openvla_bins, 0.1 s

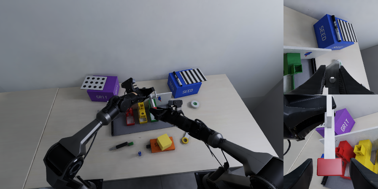R 70 77 729, -71 -30 63, 66 1 75, 51. L 31 -13 751, 57 -23 79, 70 -36 -61, 18. Camera 874, -3 -62 -79

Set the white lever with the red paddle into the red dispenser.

128 128 128 128 128 128 132 128 128 128 128 128 128 0
